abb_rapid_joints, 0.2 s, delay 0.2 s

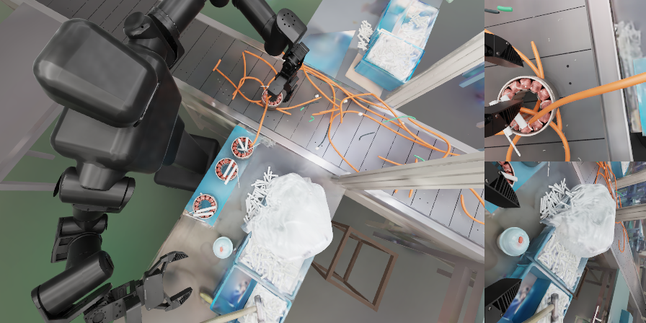R joints 35 -25 -78 -151 -28 70 70, 267 -440 231, 77 31 -56, 38 -92 0, 94. L joints 75 115 66 -100 3 6 -75, 459 339 86, 0 -1 -100, -89 45 0, 50. Camera 371 -159 825, -4 18 -98, 98 21 0
T_ROB_R: MoveAbsJ [35.0,-25.0,-78.2,-151.3,-27.6,69.6,70.4], vmax, fine, tool0;
T_ROB_R: g_MoveTo 94.4;
T_ROB_L: MoveAbsJ [74.6,114.6,65.7,-99.8,3.0,5.9,-74.8], vmax, fine, tool0;
T_ROB_L: g_MoveTo 49.7;

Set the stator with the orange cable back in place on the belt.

T_ROB_L: MoveAbsJ [76.1,115.3,65.0,-98.8,2.6,5.8,-72.8], vmax, fine, tool0;
T_ROB_L: g_MoveTo 49.9;
